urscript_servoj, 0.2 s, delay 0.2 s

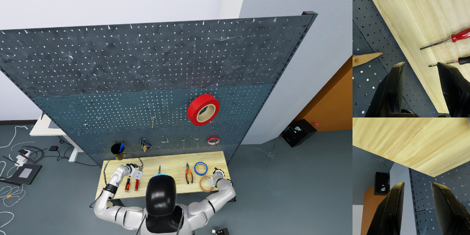R joints -68 -72 107 18 -27 13 19, 301 -354 106, 48 -33 -81, 69 71 12, 30. L joints -34 73 -17 -6 18 -10 -66, 299 218 192, 38 -19 -90, -80 43 -43, 36. Camera -91 -58 1198, 63 0 -77, -1 -100 -1
servoj([-1.1797, -1.2581, 1.8666, 0.3069, -0.4790, 0.2333, 0.3280]) # right
rq_move(161) # right
servoj([-0.6016, 1.2687, -0.3023, -0.1004, 0.3211, -0.1777, -1.1576]) # left
rq_move(143) # left

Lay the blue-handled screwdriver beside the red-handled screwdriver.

rq_move(160) # right
servoj([-0.5939, 1.2556, -0.1570, -0.2067, 0.2116, 0.2104, -1.1797]) # left
